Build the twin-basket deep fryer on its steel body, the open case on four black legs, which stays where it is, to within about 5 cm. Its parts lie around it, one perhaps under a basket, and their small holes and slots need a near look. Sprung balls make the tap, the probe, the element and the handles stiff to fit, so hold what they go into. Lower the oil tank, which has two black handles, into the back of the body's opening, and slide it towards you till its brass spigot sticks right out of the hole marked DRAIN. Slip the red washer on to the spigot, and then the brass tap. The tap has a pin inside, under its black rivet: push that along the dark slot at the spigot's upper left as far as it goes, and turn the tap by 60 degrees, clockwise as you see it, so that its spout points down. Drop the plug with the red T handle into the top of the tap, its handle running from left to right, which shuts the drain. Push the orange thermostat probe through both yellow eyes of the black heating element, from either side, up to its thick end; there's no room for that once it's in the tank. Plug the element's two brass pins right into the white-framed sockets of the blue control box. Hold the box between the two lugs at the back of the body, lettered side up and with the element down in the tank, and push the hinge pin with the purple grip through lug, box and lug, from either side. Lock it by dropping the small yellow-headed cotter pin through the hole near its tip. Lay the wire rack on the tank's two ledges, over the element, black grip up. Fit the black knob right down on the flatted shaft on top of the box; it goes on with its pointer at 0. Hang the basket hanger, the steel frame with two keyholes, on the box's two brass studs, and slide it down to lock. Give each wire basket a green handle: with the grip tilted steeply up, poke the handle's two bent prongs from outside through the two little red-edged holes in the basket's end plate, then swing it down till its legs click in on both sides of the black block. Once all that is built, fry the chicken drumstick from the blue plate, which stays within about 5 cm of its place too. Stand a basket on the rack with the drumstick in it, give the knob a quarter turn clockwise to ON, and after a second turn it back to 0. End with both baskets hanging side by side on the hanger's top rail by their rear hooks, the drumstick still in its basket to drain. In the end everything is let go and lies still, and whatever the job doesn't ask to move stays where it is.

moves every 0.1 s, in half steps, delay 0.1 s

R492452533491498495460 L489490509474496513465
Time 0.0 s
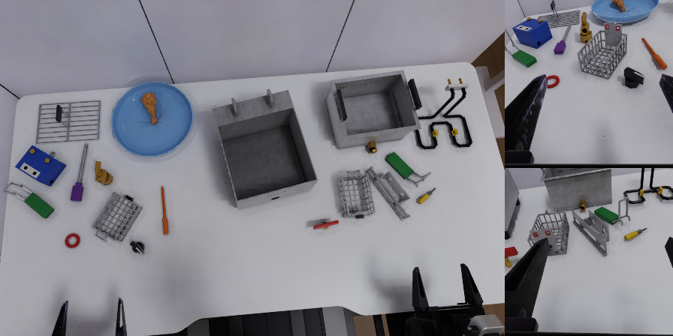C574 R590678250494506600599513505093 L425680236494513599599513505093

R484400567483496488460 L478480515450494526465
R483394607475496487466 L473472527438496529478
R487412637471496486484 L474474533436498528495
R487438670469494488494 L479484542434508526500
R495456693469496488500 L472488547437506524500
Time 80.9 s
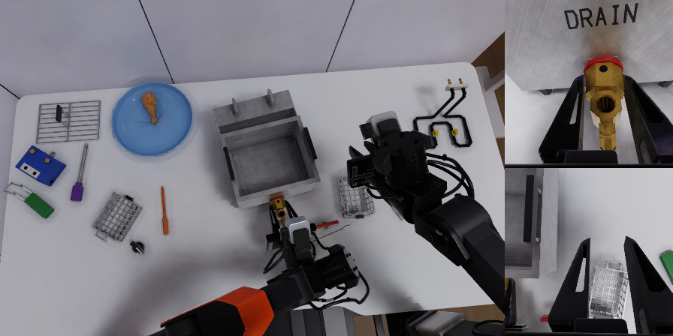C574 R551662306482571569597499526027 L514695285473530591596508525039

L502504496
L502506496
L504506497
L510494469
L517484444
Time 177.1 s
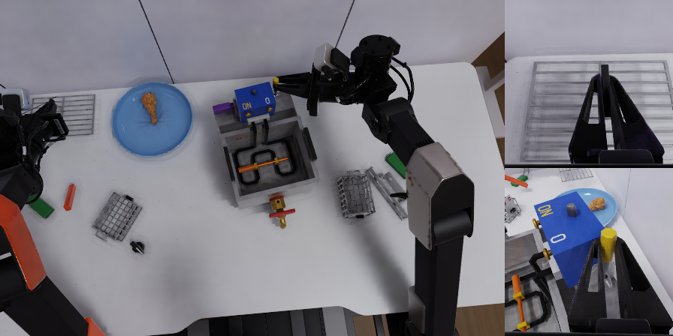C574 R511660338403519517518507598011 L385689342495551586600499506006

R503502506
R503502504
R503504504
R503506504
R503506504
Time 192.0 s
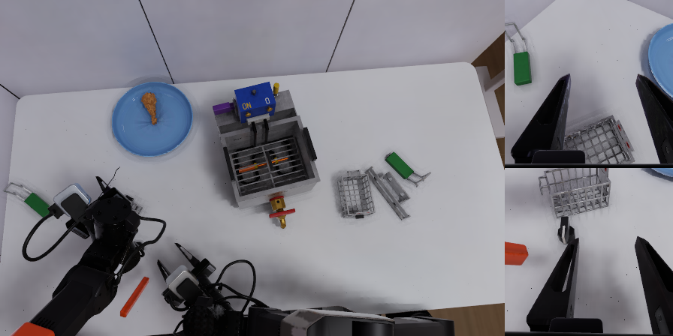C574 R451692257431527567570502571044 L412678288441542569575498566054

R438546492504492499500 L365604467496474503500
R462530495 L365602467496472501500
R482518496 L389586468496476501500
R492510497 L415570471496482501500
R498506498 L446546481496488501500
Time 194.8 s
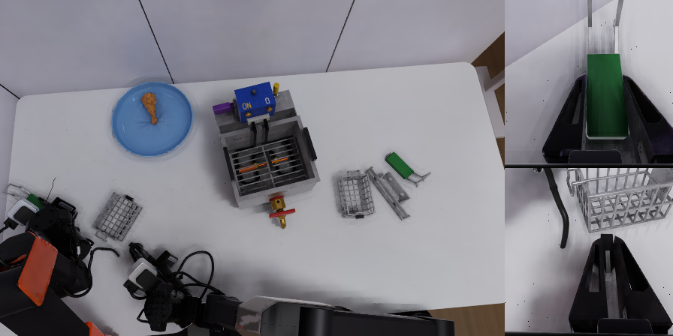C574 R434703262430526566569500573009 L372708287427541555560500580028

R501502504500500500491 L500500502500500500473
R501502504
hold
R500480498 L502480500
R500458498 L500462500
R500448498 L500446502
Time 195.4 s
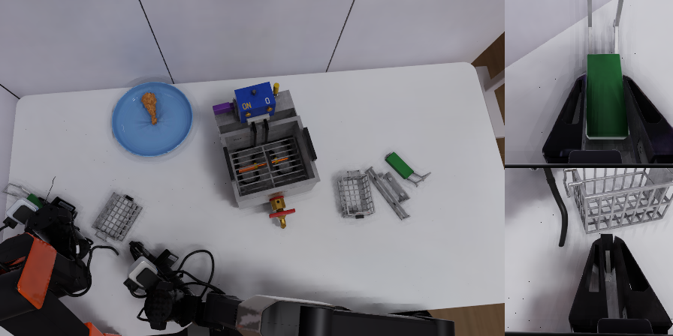C574 R434703262431528567569499572009 L373706286428543554560502580028

R498438498 L500440504506500503490
R498452498 L500460504
R498474498 L500480502
R498490498 L500496500
R498494498
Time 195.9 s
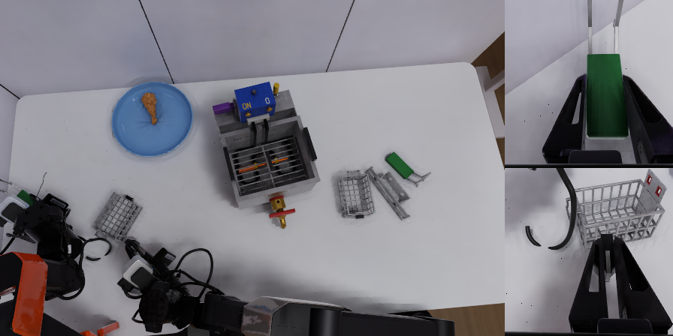C574 R434694263430526567569500572009 L373699287427541555560500580028

R500494498
R500496498
hold
R533454524500498502491
R569412549500494500491
R592368574501496504491
R599340583503498510491
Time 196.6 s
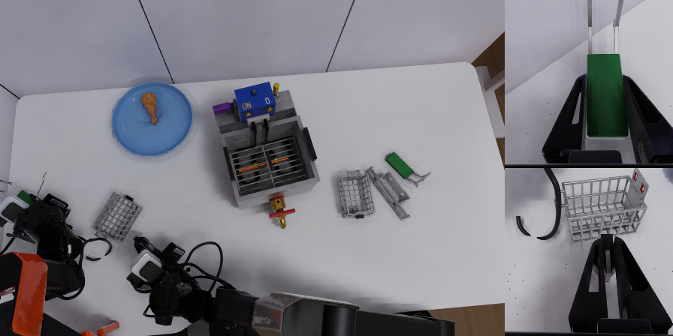C574 R443687268428530563565498576010 L372699287427541555560500580028

R599342577503496508491
R602352573503496506491
R602354575503498506491
R603354577503498508491
R606376591503496508491
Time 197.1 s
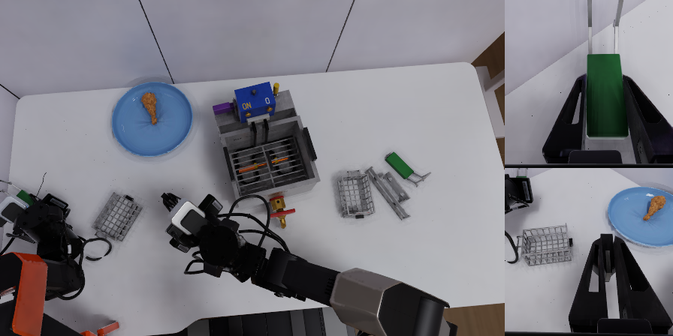C574 R465657284424528558560499580010 L372699287427541555560500580028

R610394608505496507491
R609440630503496504491
R604474642501496504491
R602508652502498500491
R596524653500498498491
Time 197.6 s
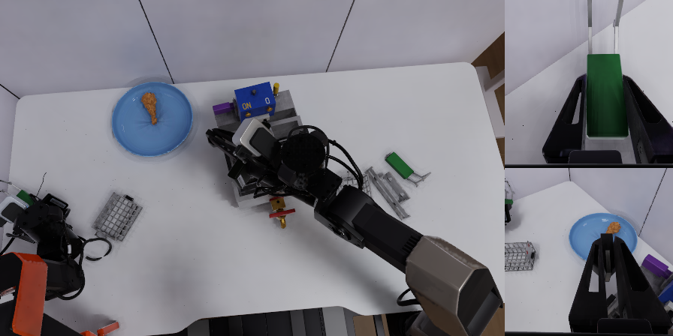C574 R487642311417522550552499586010 L372699287427541555560500580028

R579526629498498498491
R562526604
R538520565500500500491
R523514541
R512508520
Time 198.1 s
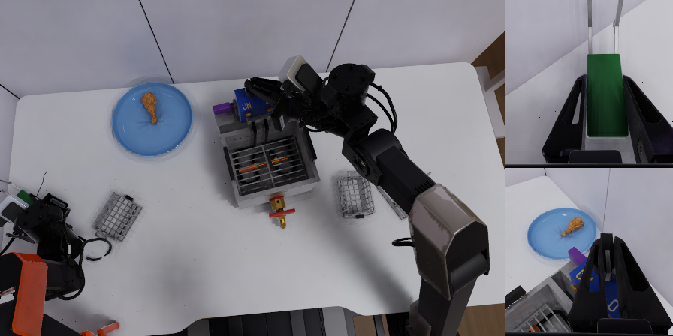C574 R500646332416523549550500587010 L372699287427541555560500580028

R505502509
hold
hold
hold
hold
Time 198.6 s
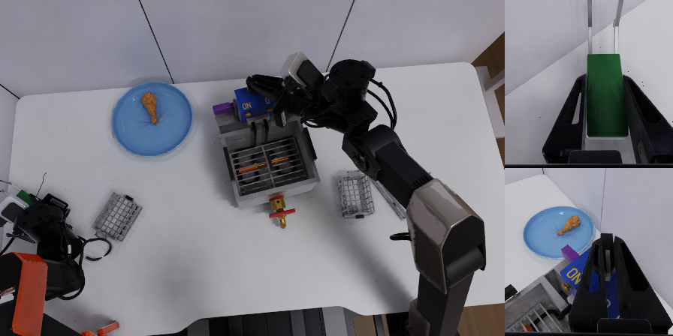C574 R500647333416523549550500587010 L372699287427541555560500580028

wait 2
R500508500500500496491
R498516500501500492491
R498514500499500494491
R498506500
hold
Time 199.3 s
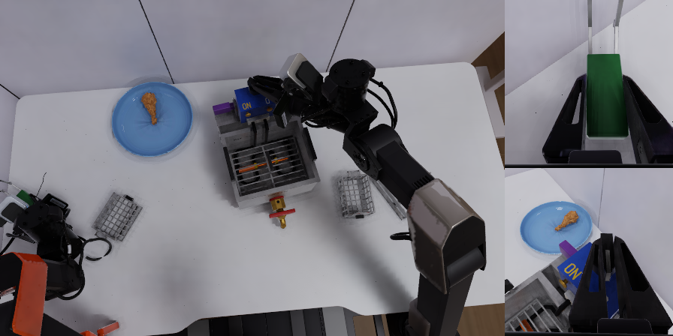C574 R501648333417526549550497587010 L372699287427541555560500580028

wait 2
R498506500
R498510500
R496512498
R496512498
R496506498
hold
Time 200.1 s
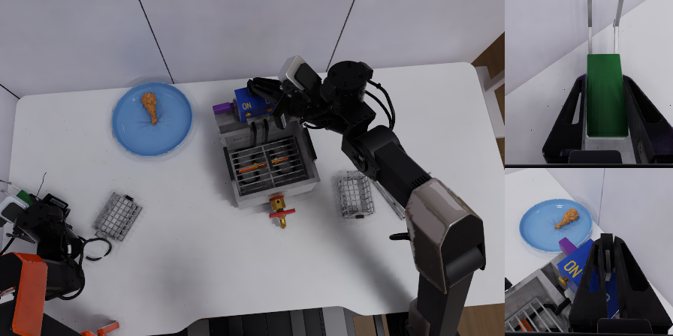C574 R500650333417526549550498587010 L372699287427541555560500580028

hold
hold
R498504500
R498510500
R498512500
R500514500
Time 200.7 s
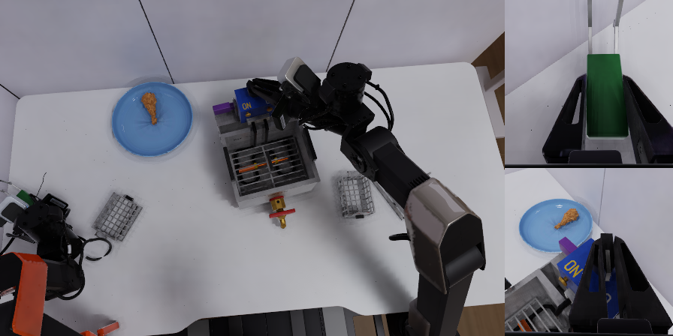C574 R500651333417526549550497587010 L372699287427541555560500580028

R500510500
R500506500
hold
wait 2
R500504500
R500508500
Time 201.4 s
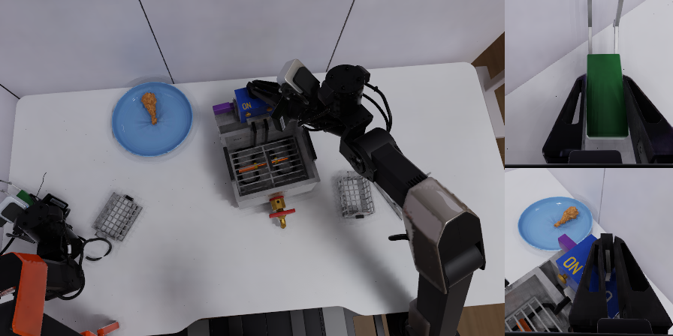C574 R500652333417526549550497587010 L372699287427541555560500580028

R500510500
R500512500
R500512500
R500512500
R500510500
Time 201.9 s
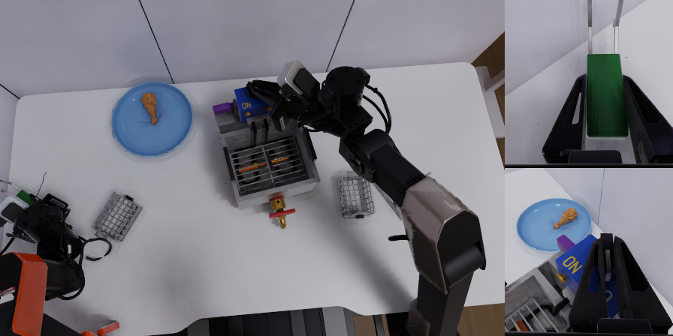C574 R500652333417525549550496587010 L372699287427541555560500580028

R500510500
R500510500
R500508500
R500508500
R500508500
R500508500
R500508500
R500506500
R500506500
R500506500
R500506500
R500506500
R500504500
R500506500
R502498498
R504490497
R504490499500500500514
R504490499500500500514
R502488498502500502511
R502474500505500505500
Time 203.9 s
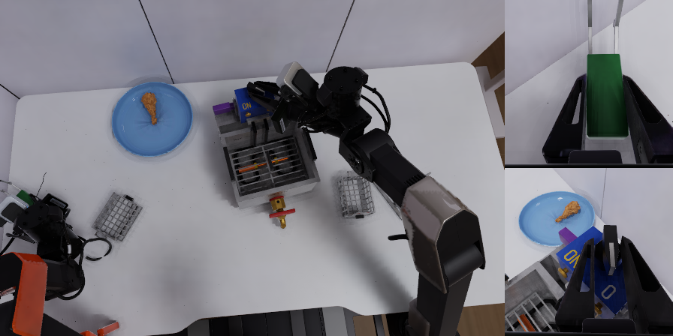C574 R500655332417528548549499587022 L372699287427541555560500580028

R502476500508502503500
R502474502508502503500
R502476500505500505500
R522468487
R543464475504500500500
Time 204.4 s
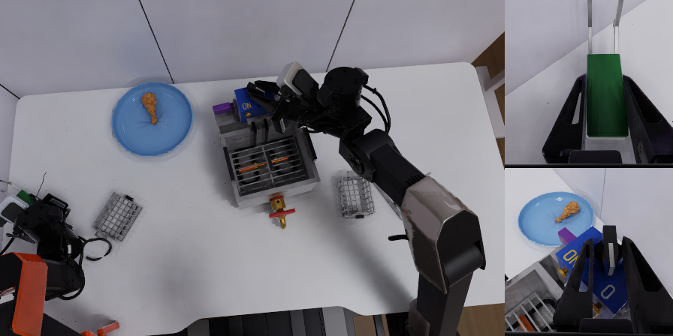C574 R501655332416527548549499587023 L372699287427541555560500580028

R545462477
R534460482
R517474490
R507488495
R502492498
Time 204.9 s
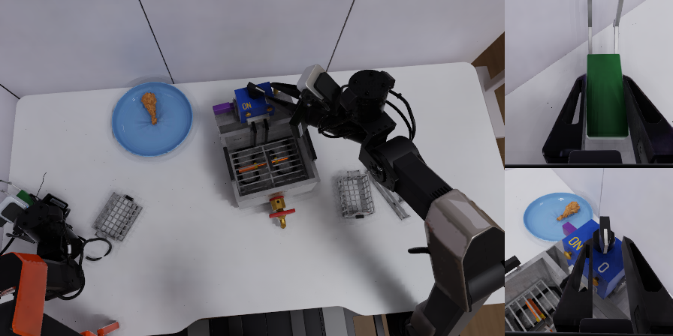C574 R508649328417526549550497587023 L372699287427541555560500580028

R500496498
R500496500
R500496500
R500496500
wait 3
R538510468477514487540
R576520439457528473540
R595508417451532470540
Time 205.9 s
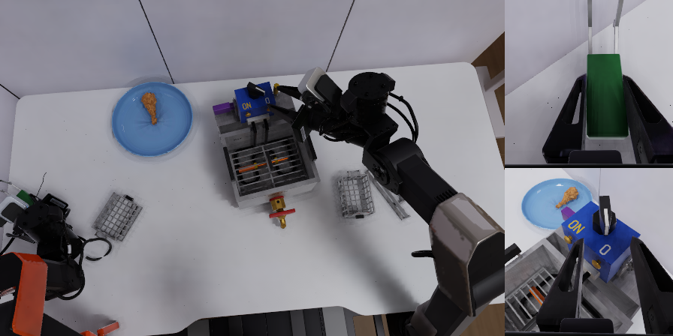C574 R515656323426545550558506581056 L372699287427541555560500580028

R595492415455532472536
R592508423451532470523
R587524430450532468509
R582544441450532468500
R577560449448532467500
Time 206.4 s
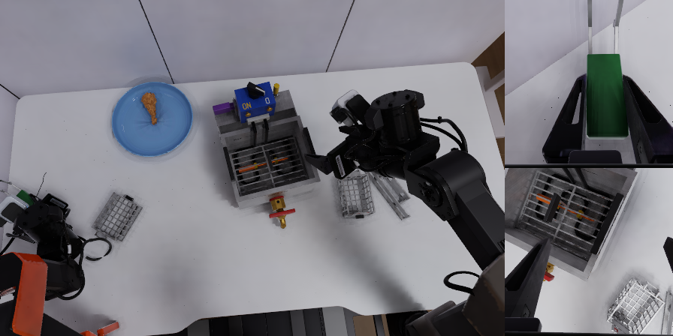C574 R538661303457582538581517555091 L372699287427541555560500580028

R572576458446534465500
R567588464446532465500
R562602469444532465500
R564608472444534465500
R551594478453526470500
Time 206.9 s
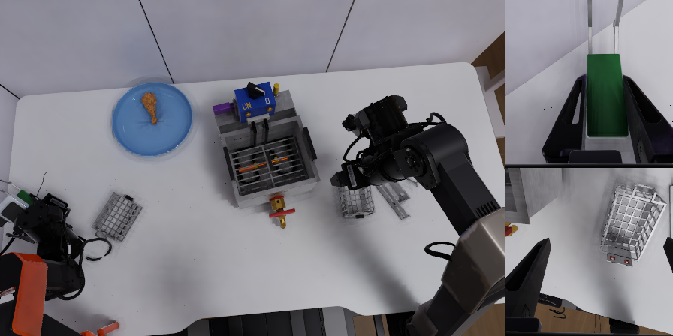C574 R554681293490599503597509522091 L372699287427541555560500580028

R543578481461520475500
R528552487474514483500
R519534492483510490500
R508516497491504495500
R504506499
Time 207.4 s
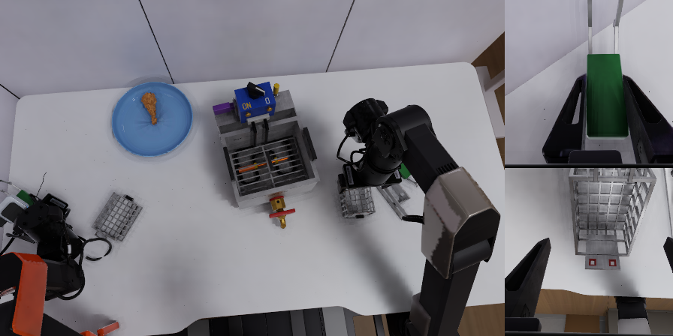C574 R561692290501598483599500511091 L372699287427541555560500580028

hold
hold
hold
R499528494502502500489
R498554486502504500489
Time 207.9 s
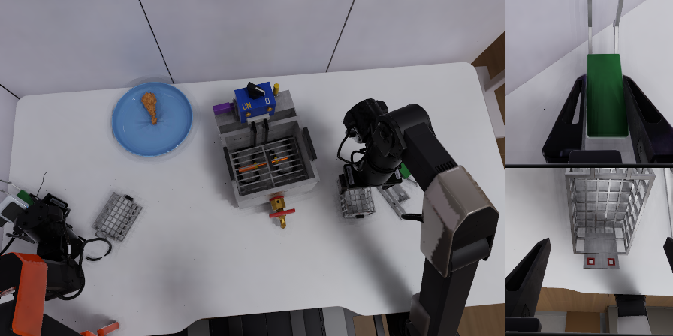C574 R560694290501599484599501510087 L372699287427541555560500580028

R500554480498502500493
R500538484
R499522492
R499512494
R499506496
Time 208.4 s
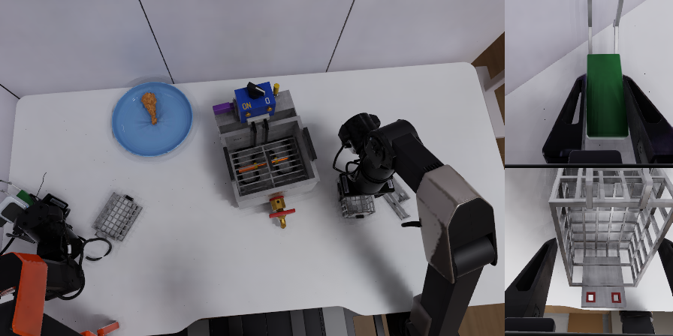C574 R561704287502598482600500509080 L372699287427541555560500580028

hold
R496498500502500500460
R496498501502500500460
R498500500502500500460
R500500500500500500460
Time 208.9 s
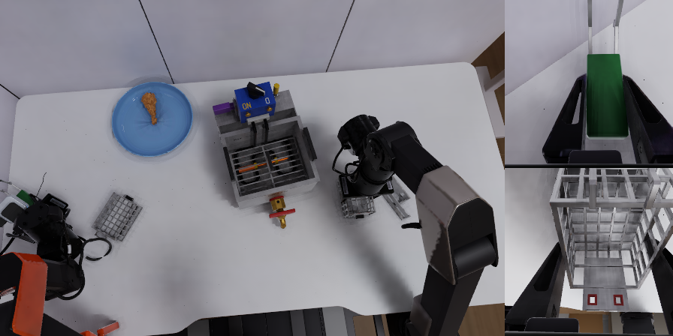C574 R561704287502598482600500509062 L372699287427541555560500580028

R500500500500500500460
R500500500500500500460
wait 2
R500482500
R500466502
R498456504
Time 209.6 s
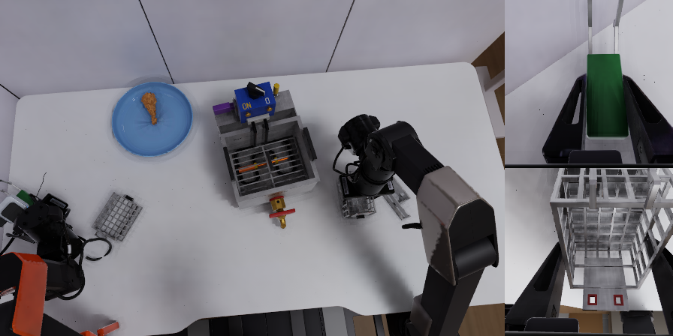C574 R561701287502598482600500509062 L372699287427541555560500580028

R498454502
R500456502
R498458502
R498476502
R500492502
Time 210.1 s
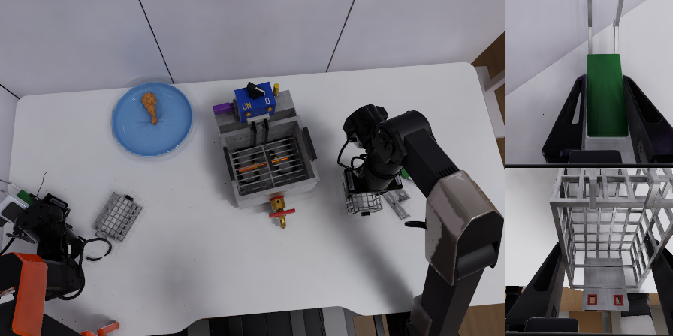C574 R561692287501599483600500509062 L372699287427541555560500580028

hold
hold
R486450480516518514490 L557480493505510472490
R473402460533536528490 L617458486513520445490
R468366448546540536490 L643422485519524440490
R469354444552540539490 L643420485519522440490
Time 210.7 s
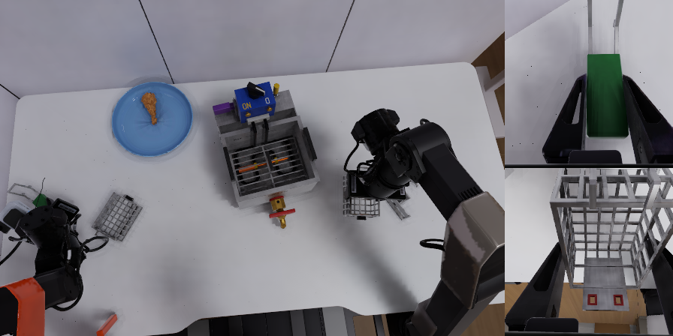C574 R556680282486599499598513487062 L390694284448558563564476573028

R462368451552540539490 L643428483517524440490
R454380460550538536490 L643430483518524438490
R440402477550536536490 L643432481518524438490
R427420489548534536490 L642432479517524440490
R409450505544534536490 L644436479516524437490
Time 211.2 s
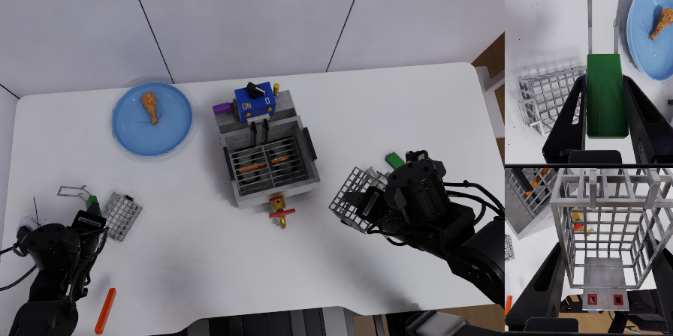C574 R544654278469582548577551463062 L426679279497564577548433557028

R395470519542532533490 L644438477516526437490
R383492530541532531490 L644440475516526437490
R379504538539534531490 L644440475516526437490
R393516531529526524490 L646446474513526439490
R410522525522520517490 L647452472513526439490
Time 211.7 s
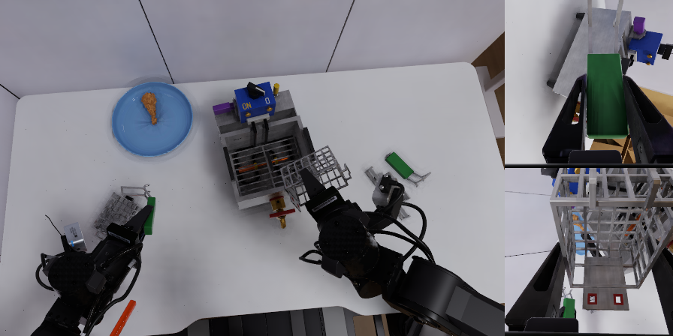C574 R520648287472548583544584467062 L461662275543539582509408539028

R441518519515514510490 L649452470513528439490
R460512511507508505490 L649458470511528439490
R481506506 L622470475510522453490
R490500503 L597484478506518466490
R498496502 L562494485503512478490
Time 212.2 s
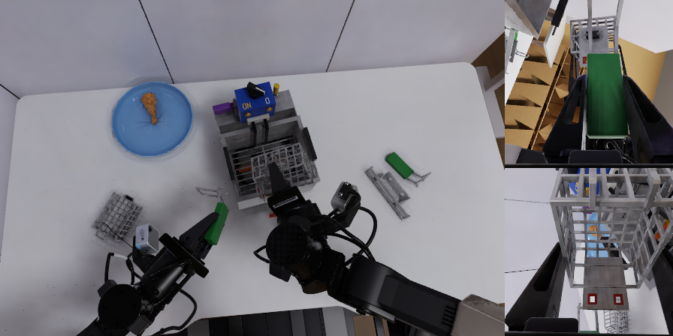C574 R511651290476541588538587469062 L491650269567502574469409530028

R500496500 L539498491502508486490
R500496500 L519504496
R500496500 L508506497
L502506498
L502504500
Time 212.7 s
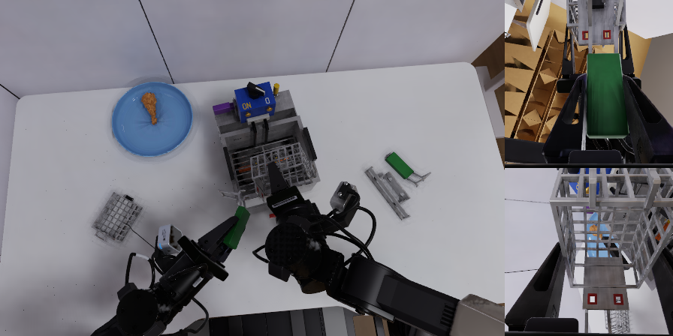C574 R511651290476541588538588470062 L496649268569497572465411530028

L502504500
L502504500
L502504500
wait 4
L510496499500500498490
L520492500499500494490
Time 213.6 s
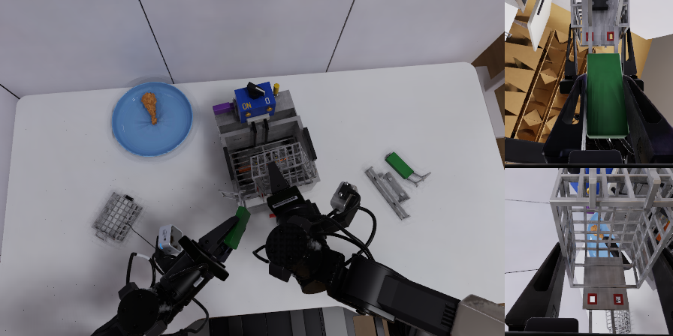C574 R511651290476541588537588470062 L497650268569497572465411530028

L522492501
L520490502
L510490501
L504494500
L502496500
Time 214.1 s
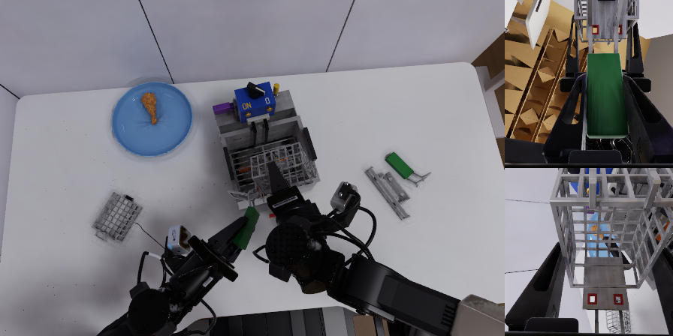C574 R511651290476541588537588470062 L500649268569497572464412531028

L500496502
L500496502
L500494502
L500494502
hold
hold
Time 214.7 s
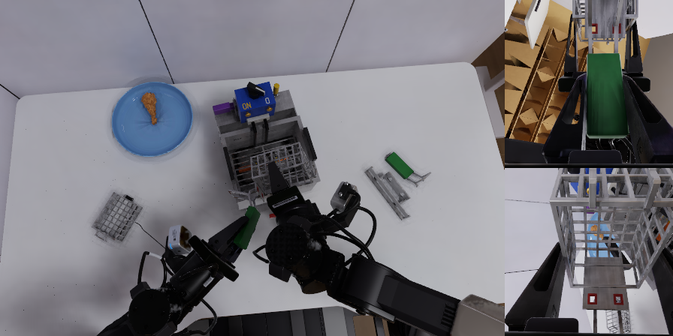C574 R511650290476541588537588470062 L500648268569496572463412531028

hold
L500496500
L502490500
L502490500
L500490500
L498496498
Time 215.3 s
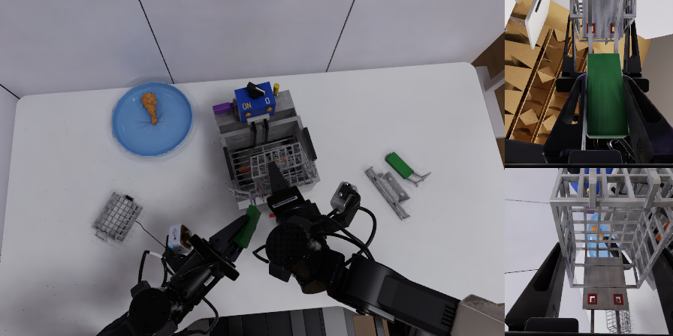C574 R511650290476541588537588470062 L501648269569497572463412531028

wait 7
L504502500
L506504501
L504504500
L504504500
hold
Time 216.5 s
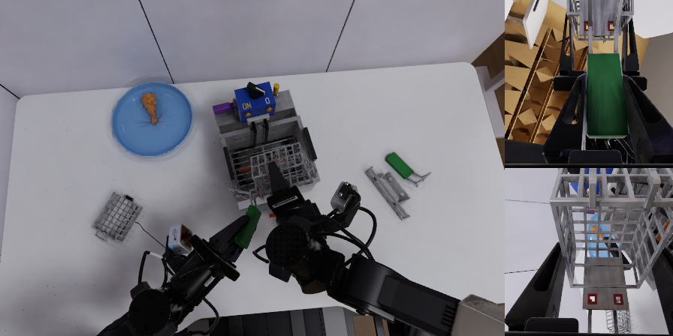C574 R511650290476540588537588470062 L501647268569496572463413531028

hold
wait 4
L502500500
L506498501
L508496501
L510494501
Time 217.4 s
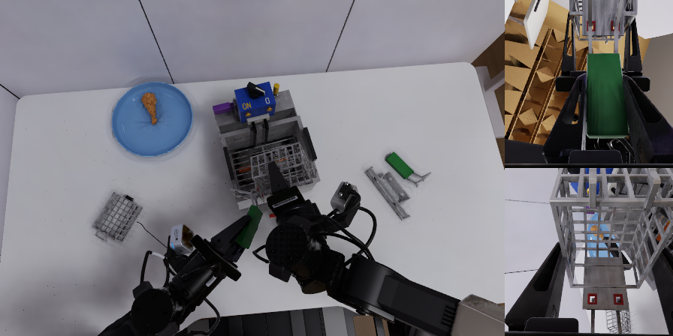C574 R511650290476540588537588470062 L502647268569496572463413531028

L508496501
L504498500
hold
hold
R498502504498490504490 L504498500
R493504505493480507490 L506496501
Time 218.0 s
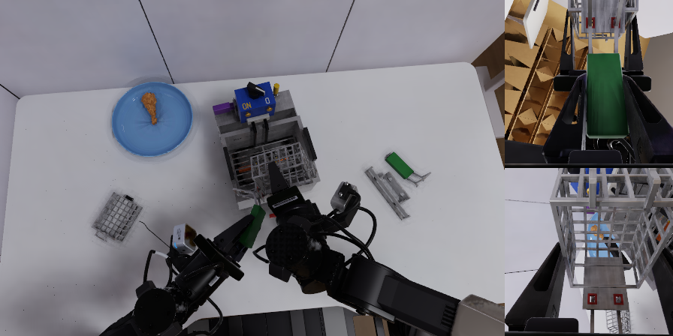C574 R510651290473541587537588470062 L503647269569496572463413531028

R495504507489474511490 L506498501
R495502509487470510490 L504498500
R493504509486466512490 L504498500
R491504511486464514490 L504496500
R491504511486464514490 L504498502
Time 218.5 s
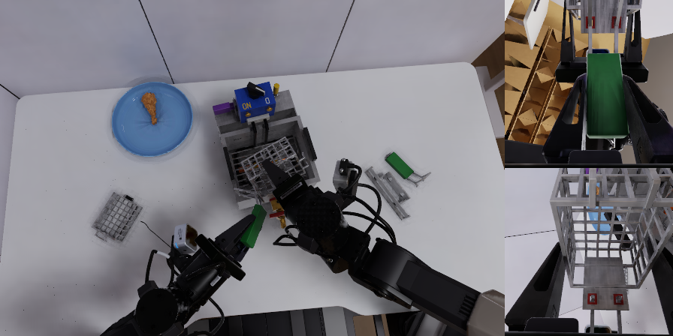C574 R507653291445547569537588470062 L503647269569497572463413531028

R491504511484464512490 L501498504
R491508509484466512490 L501500504
R489508511484466512490 L501502504
R487508508486466512490 L499504506
R487508508487468510490 L499504506
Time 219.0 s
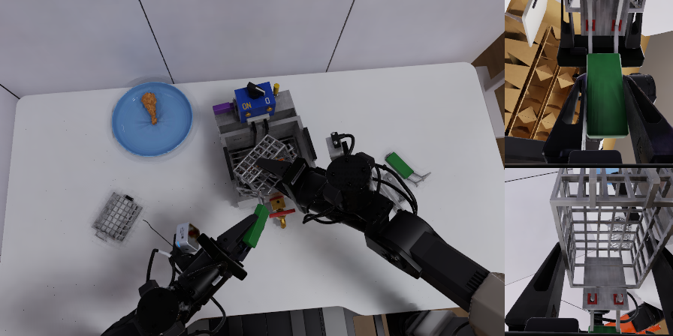C574 R504654291421546540536588470062 L504646269570496572463413531028

R487510506487470508490 L497504506
R487510504487470508490 L497504506
R488508503487472508490 L498504504
R488508501487474508490 L498502504
R490508503489476507490
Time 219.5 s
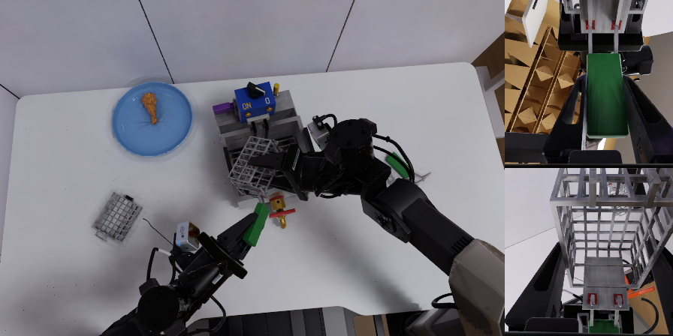C574 R500655291410542513537588469062 L504646269570496572463413531028

R490508501491478507490
R494506501493488505490
R496504500498494502490
hold
hold
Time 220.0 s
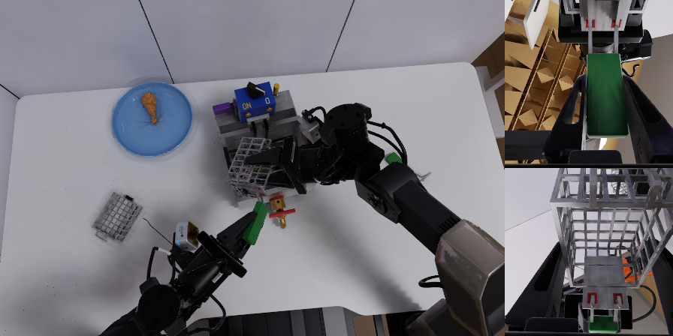C574 R499656291408539503536588469062 L504647270569497572463412531028

hold
hold
L502498498500496500490
L504498499498492502490
L504498499498494502517
L502498500500498502517
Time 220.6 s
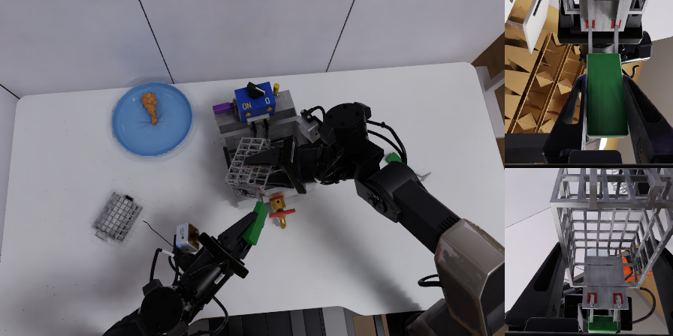C574 R499656291408539502536588470062 L504647270567498574463412531029

L500498500500500500514
hold
hold
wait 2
L473502471
L447504439
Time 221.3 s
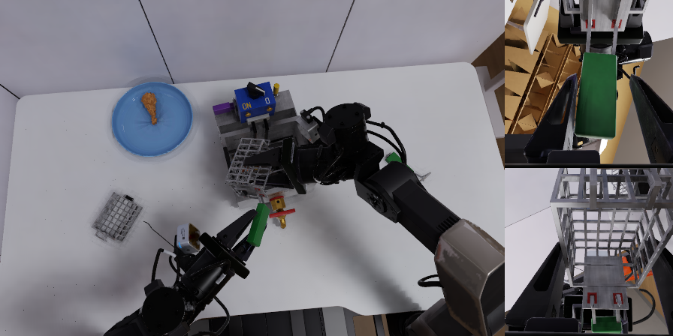C574 R499656291408539502536588470062 L503646269566497575462413530043

L453502442
L470500462
L490506485
L497508494
L500506498
